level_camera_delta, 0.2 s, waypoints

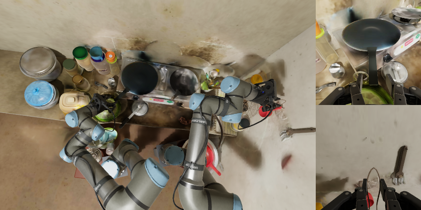R 655 656 218, 95 26 -16, -17 0 -99, 29. L -194 995 312, 51 65 57, 75 0 -67, 52. Camera 1222, 10 96 27, 99 -10 0

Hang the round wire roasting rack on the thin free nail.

R560440500499500499471 L500500500501501501499
